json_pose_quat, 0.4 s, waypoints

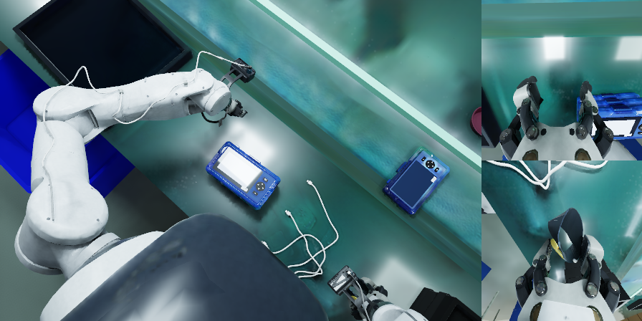R 289 -325 102, 14 16 -98, 99 -11 12, 56. L 471 304 101, 37 -1 -93, 0 -100 0, 77. Camera 182 16 1020, 18 16 -97, 67 -75 0
{"right": {"position": [0.289, -0.325, 0.102], "rotation": [0.012, -0.739, -0.665, -0.106], "gripper": 0.056}, "left": {"position": [0.471, 0.304, 0.101], "rotation": [0.003, 0.982, -0.001, 0.189], "gripper": 0.077}}

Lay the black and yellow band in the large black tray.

{"right": {"position": [0.309, -0.291, 0.104], "rotation": [0.007, -0.777, -0.621, -0.106], "gripper": 0.015}, "left": {"position": [0.470, 0.304, 0.101], "gripper": 0.078}}
